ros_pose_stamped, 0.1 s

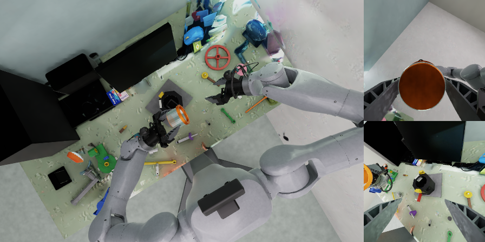R 324 -178 264, 35 62 -70, 44 -77 -46, 82. L 294 -4 327, 10 -86 50, -88 16 45, 70. Camera 247 5 1154, 4 -2 -100, -50 -87 0
right_pose: {position: {x: 0.3236, y: -0.1775, z: 0.2638}, orientation: {x: -0.907, y: -0.163, z: -0.249, w: 0.298}}
right_gripper: {position: 0.0821}
left_pose: {position: {x: 0.2942, y: -0.0039, z: 0.3268}, orientation: {x: 0.449, y: -0.217, z: 0.468, w: 0.730}}
left_gripper: {position: 0.0700}

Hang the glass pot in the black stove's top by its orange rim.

right_pose: {position: {x: 0.3077, y: -0.1352, z: 0.2955}, orientation: {x: -0.874, y: -0.180, z: -0.221, w: 0.393}}
left_pose: {position: {x: 0.2943, y: -0.0039, z: 0.3267}, orientation: {x: 0.448, y: -0.217, z: 0.468, w: 0.730}}
left_gripper: {position: 0.0288}
